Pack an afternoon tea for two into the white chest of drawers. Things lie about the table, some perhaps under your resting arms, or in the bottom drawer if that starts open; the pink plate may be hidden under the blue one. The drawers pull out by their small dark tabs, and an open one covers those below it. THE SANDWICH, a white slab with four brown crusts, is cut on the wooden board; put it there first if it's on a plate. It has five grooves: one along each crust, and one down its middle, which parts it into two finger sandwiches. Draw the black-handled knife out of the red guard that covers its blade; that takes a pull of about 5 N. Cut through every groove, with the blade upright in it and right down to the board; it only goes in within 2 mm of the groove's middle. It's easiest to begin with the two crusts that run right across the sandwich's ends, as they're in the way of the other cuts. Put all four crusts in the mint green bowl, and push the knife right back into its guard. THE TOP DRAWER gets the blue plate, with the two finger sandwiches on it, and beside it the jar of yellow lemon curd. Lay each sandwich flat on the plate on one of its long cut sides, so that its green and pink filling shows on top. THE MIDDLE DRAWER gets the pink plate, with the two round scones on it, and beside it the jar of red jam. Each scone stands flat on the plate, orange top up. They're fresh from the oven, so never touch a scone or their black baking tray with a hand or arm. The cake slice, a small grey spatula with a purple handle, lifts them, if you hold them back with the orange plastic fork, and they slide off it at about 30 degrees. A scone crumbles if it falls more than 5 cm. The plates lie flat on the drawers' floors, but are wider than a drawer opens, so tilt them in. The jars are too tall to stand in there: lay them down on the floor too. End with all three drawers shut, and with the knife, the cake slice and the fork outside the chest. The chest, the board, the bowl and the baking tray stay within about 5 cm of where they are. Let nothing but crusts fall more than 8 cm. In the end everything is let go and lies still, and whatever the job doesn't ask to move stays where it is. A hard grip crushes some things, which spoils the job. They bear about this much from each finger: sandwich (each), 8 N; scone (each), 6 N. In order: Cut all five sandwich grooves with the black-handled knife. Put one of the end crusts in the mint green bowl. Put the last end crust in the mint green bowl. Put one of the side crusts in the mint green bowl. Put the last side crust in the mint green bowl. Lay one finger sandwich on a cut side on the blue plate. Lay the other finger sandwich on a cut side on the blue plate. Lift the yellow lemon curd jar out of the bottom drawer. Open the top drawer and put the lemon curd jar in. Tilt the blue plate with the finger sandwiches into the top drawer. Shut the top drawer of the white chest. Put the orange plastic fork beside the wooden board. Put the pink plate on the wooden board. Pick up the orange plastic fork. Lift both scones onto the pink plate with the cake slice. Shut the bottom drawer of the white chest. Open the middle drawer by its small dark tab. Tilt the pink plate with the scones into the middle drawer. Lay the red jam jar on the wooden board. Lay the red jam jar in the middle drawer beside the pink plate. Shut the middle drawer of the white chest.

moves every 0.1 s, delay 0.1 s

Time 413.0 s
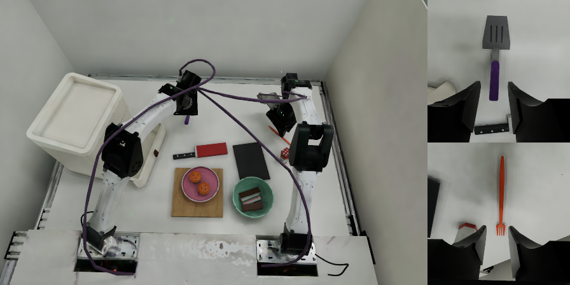C562 R577729384498600503578500563031 L476722402498584555600500503041

L499508501
L499508501
L499507501
L500506500
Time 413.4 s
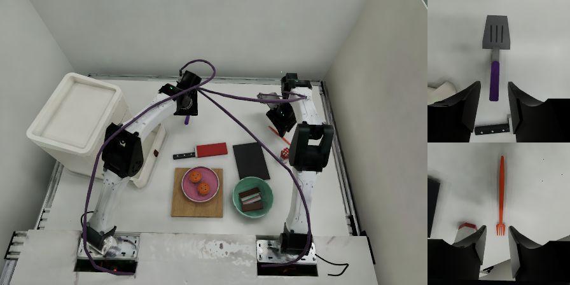C562 R577729384498600503578500563031 L476723402498584554600501503041

L500502500
hold
hold
L501498501
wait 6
R491499501502498503500 L498486494
R482497501504497507500 L496473486499498500500
R474495501506496510500 L494462480
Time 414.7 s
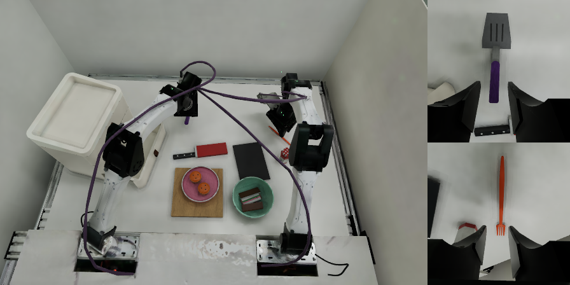C562 R577729383498600502578500563031 L476724402498585553600501502041

R464485501510494514500 L492456469500497500500
R454473504515493517500 L493451462503496498500
R450468506516492517500 L495457459505496498500
R447469510518492518494 L494471455504495499500
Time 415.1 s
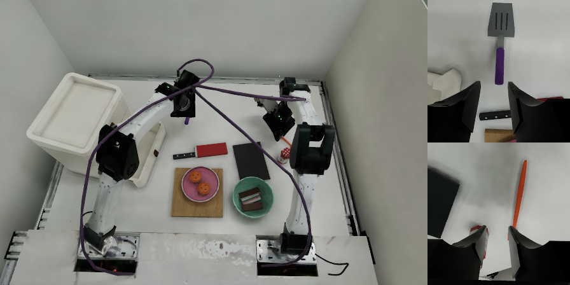C562 R570729380489599504576506565031 L474716394497585552600501503041

R447475512517492518494 L494484456504495499500
R446481510516493518500 L490494454502494500500
R444486513516493517500 L489495453502494500500
R442488516517494517500 L489491455504493500500
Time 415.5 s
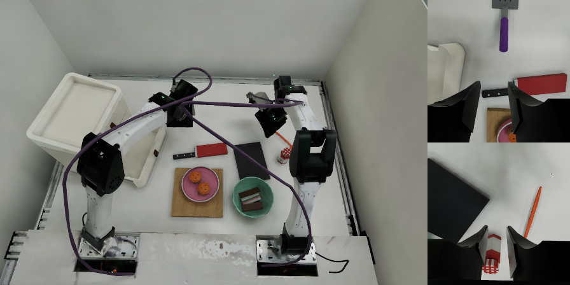C562 R558724380476596514570508571026 L472712380497586551600501504041

R440488520518494518500 L489489455504493500500
R452488519516496515500 L491490467504494500500
R453491521516497515495 L490492467504494500500
R452493522516497514495 L488496463503494501500
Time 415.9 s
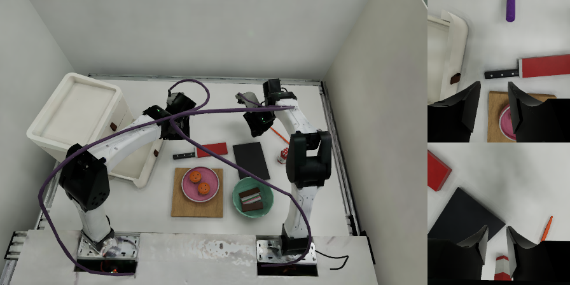C562 R546725381466592520566508575026 L470711368496585552600501506041

R445495523517496515500 L484499453501493502500
R453492520514496513500 L488497464502494502500
R452495520514496513500 L487495465502494502500
R454500519513497514500 L483499463501493503500
